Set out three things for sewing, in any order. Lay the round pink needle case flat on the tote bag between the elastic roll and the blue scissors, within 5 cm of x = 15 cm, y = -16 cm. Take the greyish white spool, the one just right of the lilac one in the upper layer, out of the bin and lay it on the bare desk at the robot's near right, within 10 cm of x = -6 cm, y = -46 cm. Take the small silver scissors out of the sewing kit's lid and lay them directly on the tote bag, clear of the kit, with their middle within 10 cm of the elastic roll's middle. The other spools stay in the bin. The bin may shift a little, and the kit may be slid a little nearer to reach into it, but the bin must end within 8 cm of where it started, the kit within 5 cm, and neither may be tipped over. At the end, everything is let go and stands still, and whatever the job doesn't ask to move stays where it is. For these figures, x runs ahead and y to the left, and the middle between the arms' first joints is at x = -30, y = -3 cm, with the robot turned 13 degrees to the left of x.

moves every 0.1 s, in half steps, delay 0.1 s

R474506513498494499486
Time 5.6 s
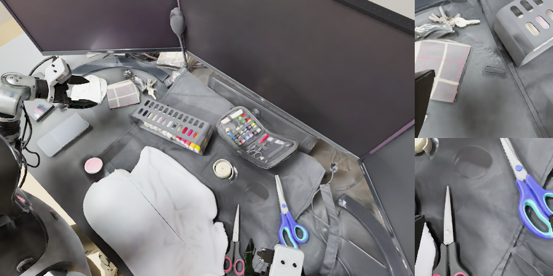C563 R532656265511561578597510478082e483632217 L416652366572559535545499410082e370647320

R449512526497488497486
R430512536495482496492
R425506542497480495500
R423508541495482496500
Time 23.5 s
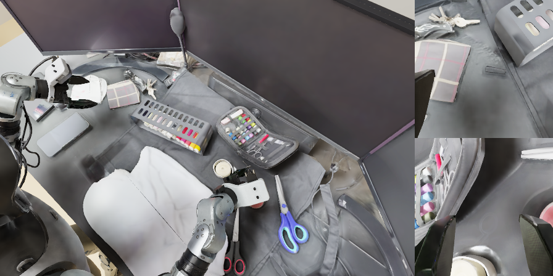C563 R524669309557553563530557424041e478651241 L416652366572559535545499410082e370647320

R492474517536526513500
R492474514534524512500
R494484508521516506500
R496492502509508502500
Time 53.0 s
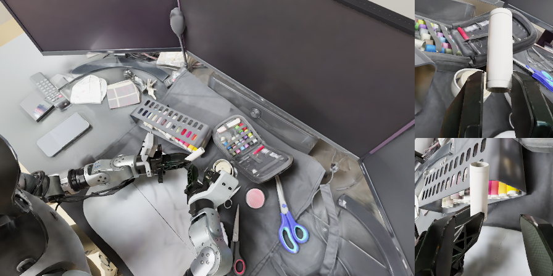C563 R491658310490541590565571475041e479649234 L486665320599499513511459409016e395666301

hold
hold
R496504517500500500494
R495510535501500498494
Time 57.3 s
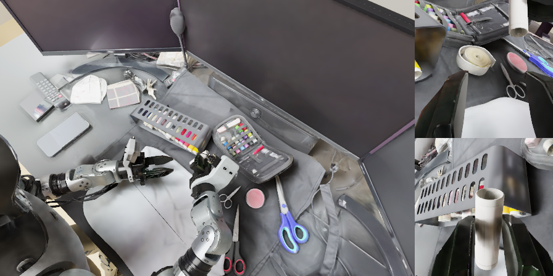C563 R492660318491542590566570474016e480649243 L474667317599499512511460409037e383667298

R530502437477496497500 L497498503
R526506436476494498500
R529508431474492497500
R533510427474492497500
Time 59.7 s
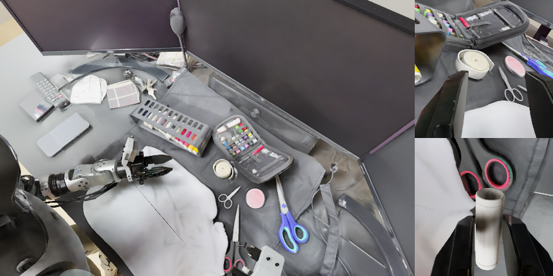C563 R516671248491595531582525449016e486612219 L473667318599498513511459409037e383667298

R514518424481500492500
R515524407475500493500
R516514436483500492500
R518512433482500491500
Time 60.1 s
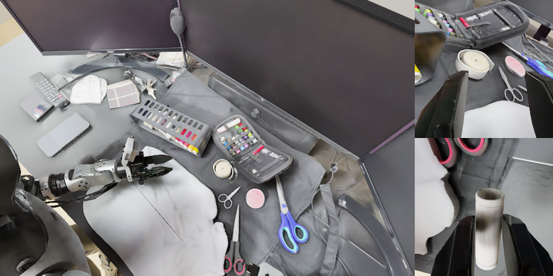C563 R517675238491597522584519449016e484611217 L473667318599498513511459409037e383667298

R517514418479502491500
R517518408476502491500
R519522405476500488500
R520524408476498488500
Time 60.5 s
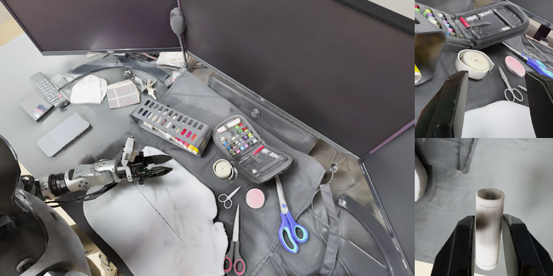C563 R517678228493599514585513449016e483610216 L473667318599498513511459409037e383667298

R518514430482500491500
R516520448485502493500
R511532455487502494500
R508526458488502496500
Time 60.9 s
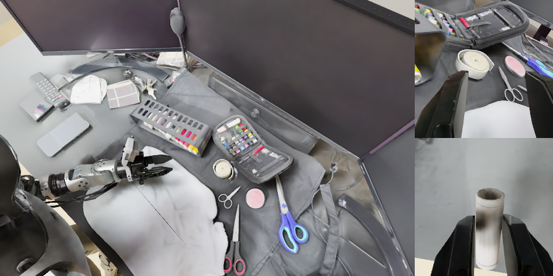C563 R518684219496600506586507450016e483612215 L473667318599498513511459409037e383667298

R510520465489502494500
R508520468490504497500
R507522469490504497500
R509516469491504495500
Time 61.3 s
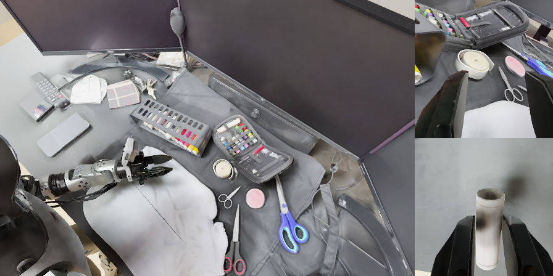C563 R518689218496600505587506451016e484616215 L473667318599498513511459409037e383667298

R508508471491504495500
R508508473493504497500
R507510472493504497500
R507512472493504497500
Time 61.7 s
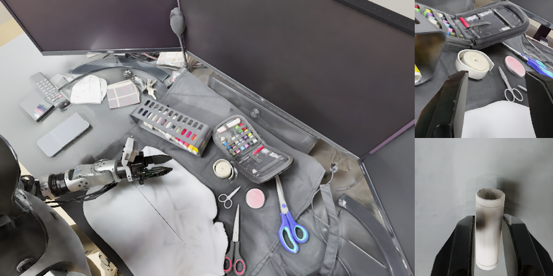C563 R519691218497600505587505450016e484619215 L473667318599498513511459409037e383667298

R507512472493504497500
R507506472490504497500
R507500472490502497500
R505496471490502497500
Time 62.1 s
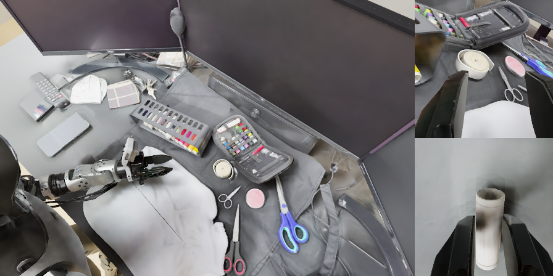C563 R519694218497600505587505450016e484621216 L473667318599498513511459409037e383667298

R504498473491504498500
R504498473491504498500
R504496473491504498500
R505496478494502498500
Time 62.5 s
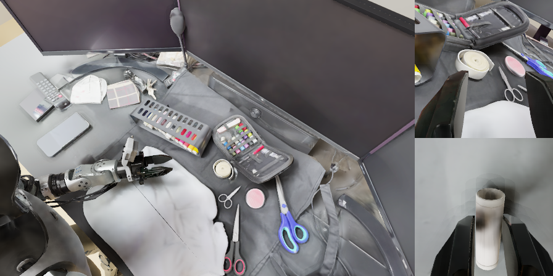C563 R519694217498600504587504450016e484621216 L473667318599498513511459409037e383667298

R503498484
R503498490
R502498494
hold
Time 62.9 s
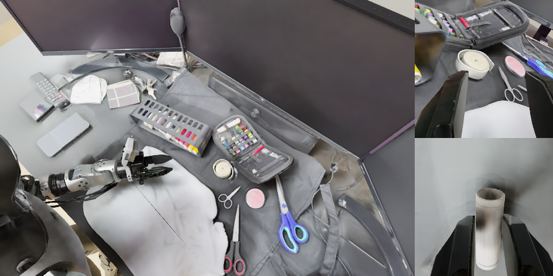C563 R520694215498600501586502449016e484621215 L473667318599498513511459409037e383667298

hold
hold
hold
R500500500500500500523
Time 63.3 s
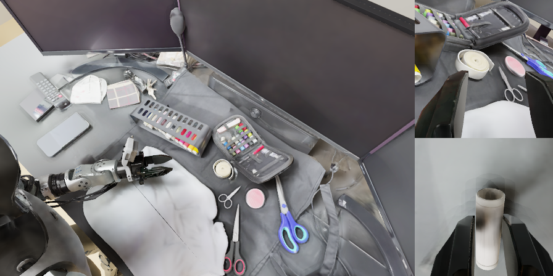C563 R520693215498600501586502449016e484621215 L473667318599498513511459409037e383667298

R500500500500500500523
R500500500500500500514
hold
hold
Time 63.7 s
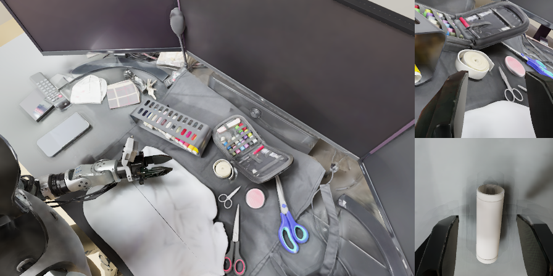C563 R520693214498600501586502449037e484620215 L473667318599498513511459409037e383667298

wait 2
R499478502
R497456503
R492428514
R487414523
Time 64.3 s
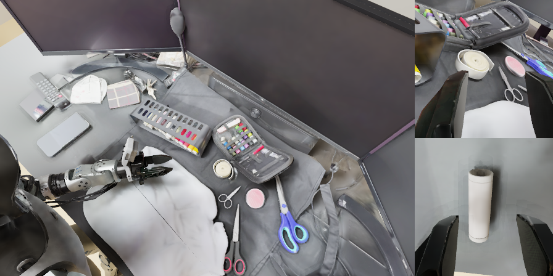C563 R521687213500600498587499450037e483616215 L473667318599498513511459409037e383667298

R487442523505502504500
R490482522507502503500
R493504515507502503500
R496504512
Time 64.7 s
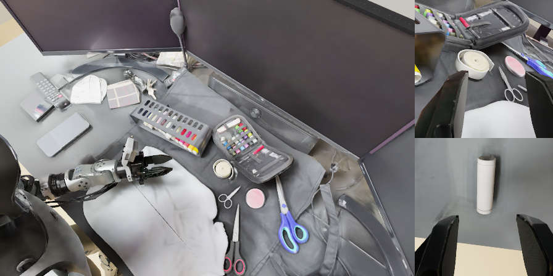C563 R519678214499600499586500450037e482608215 L473667318599498513511459409037e383667298

R498502509
R498502509
R499502507
R499502504
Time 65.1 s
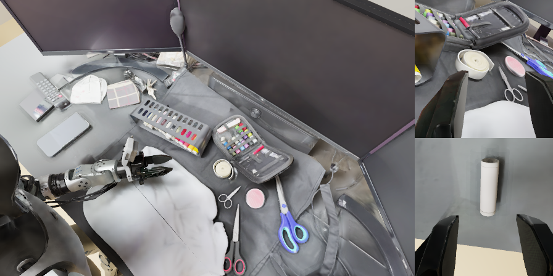C563 R519678215499600500586501449037e482608215 L473667318599498513511459409037e383667298

hold
hold
hold
hold
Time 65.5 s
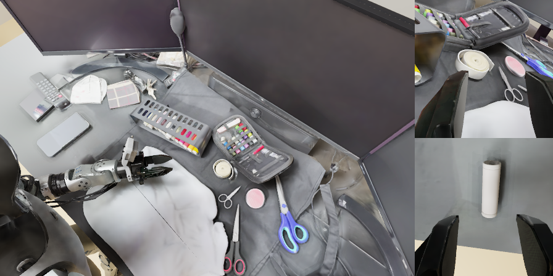C563 R519678215499600501586502449037e482608215 L473667318599498513511459409037e383667298

hold
hold
hold
hold
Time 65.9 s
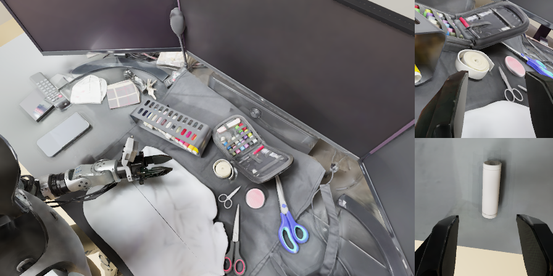C563 R519678215499600501586502449037e482608215 L473667318599498513511459409037e383667298

hold
hold
hold
hold
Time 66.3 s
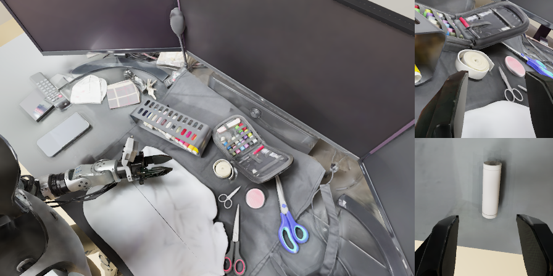C563 R519678215499600501586502449037e482608215 L473667318599498513511459409037e383667298

hold
hold
hold
hold
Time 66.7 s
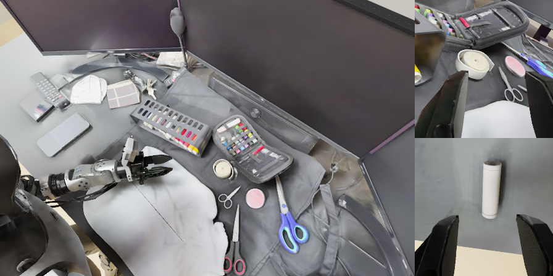C563 R519678215499600501586502449037e482608215 L473667318599498513511459409037e383667298

done
